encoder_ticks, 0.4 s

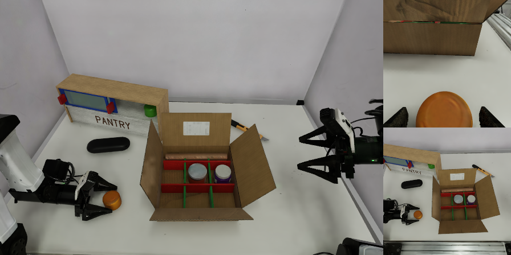R joints -11 56 58 -72 -64 -69, 190 -279 274, 30 85 -42, -94 33 0, 85. L joints -4 107 17 27 74 61, 201 225 26, 7 -96 -25, -100 -8 1, 77. Camera -183 -18 678, 74 0 -67, 2 -100 2
1927,2685,2703,1229,1324,1265,85,2008,3267,2238,2357,2886,2747,77

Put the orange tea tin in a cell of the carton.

1927,2685,2703,1229,1324,1265,86,2004,3245,2249,2287,2862,2770,78
